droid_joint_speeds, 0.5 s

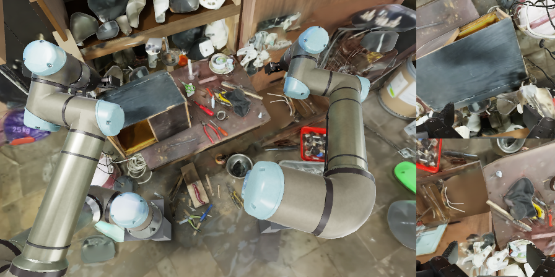R joints 69 -109 118 -126 -80 -23, 490 -302 311, 47 1 -89, -7 100 -2, 88. L joints 72 -126 112 -104 -83 -14, 377 360 413, 47 0 -88, 2 100 1, 88. Camera -195 26 1057, 47 -2 -88, -7 -100 -2

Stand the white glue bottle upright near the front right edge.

[0.70, 0.57, 0.22, -0.95, -0.27, 0.54, 0.00, 0.00, 0.00, 0.00, 0.00, 0.00, 0.00, 0.00]
